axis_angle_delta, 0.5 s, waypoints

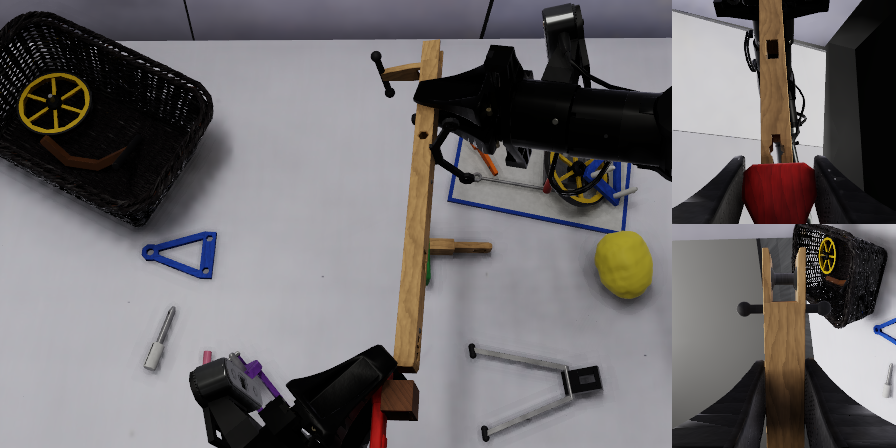R 421 -68 311, 33 89 -32, -12 -29 -95, 18. L 172 -17 327, 64 -75 16, 6 26 96, 36. Camera 28 14 931, 40 0 -92, 1 -100 0

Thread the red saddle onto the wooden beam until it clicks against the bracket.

right position: 0.0 0.0 0.0; rotation: -0.34 0.91 0.24 0.1; gripper: 0.0
left position: 0.8 -0.3 -0.1; rotation: -0.42 0.84 -0.35 0.6; gripper: 0.0
